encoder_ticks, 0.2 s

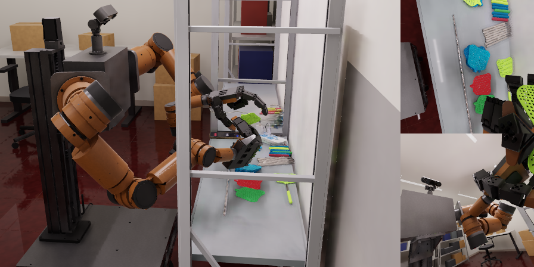R joints 130 -98 64 73 21 -32 -69, 482 -19 246, -47 66 58, -11 -70 71, 90, tips -93 -61 159, -138 -165 149, -106 -177 151, -37 -90 43, -19 -109 35. L joints -138 -100 -22 69 -117 89 -91, 502 36 240, 34 -27 -90, 83 55 14, 120, tips -93 56 162, -156 185 140, -131 206 138, -37 90 42, -19 109 34. Camera 508 -1777 851, -9 93 -34, 100 10 0
3524,932,2781,2878,2287,1688,1258,90,-93,-61,159,-138,-165,149,-106,-177,151,-37,-90,43,-19,-109,35,478,909,1802,2831,712,3065,1007,120,-93,56,162,-156,185,140,-131,206,138,-37,90,42,-19,109,34

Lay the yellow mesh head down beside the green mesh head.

3524,932,2781,2878,2287,1688,1258,88,-93,-61,159,-138,-165,149,-106,-177,151,-37,-90,43,-19,-109,35,472,916,1782,2899,685,3104,1089,120,-93,57,161,-156,185,140,-131,206,138,-37,90,43,-19,109,34
